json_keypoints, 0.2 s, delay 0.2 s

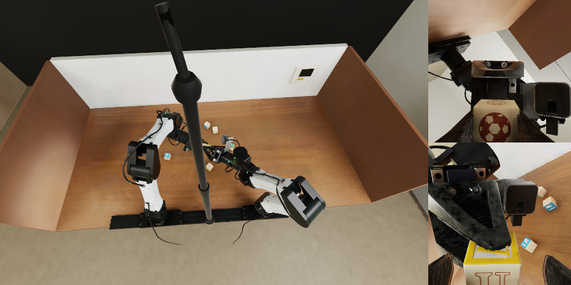R 266 1 221, 61 79 -10, 45 -45 -77, 66. L 276 16 223, -31 -89 -33, 65 -45 61, 30. Camera -171 0 995, 52 -3 -86, -7 -100 0
{"right": {"points": [193.4, -93.6, 233.2, 246.7, 20.2, 253.8, 285.5, -18.2, 187.9]}, "left": {"points": [313.6, 122.8, 263.0, 292.7, 4.5, 238.7, 259.9, 27.1, 208.3]}}

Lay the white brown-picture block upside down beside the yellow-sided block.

{"right": {"points": [195.5, -92.0, 237.5, 258.5, 12.5, 243.4, 279.4, -8.1, 208.5]}, "left": {"points": [313.3, 122.9, 262.4, 289.1, 6.8, 234.9, 262.7, 25.2, 210.5]}}
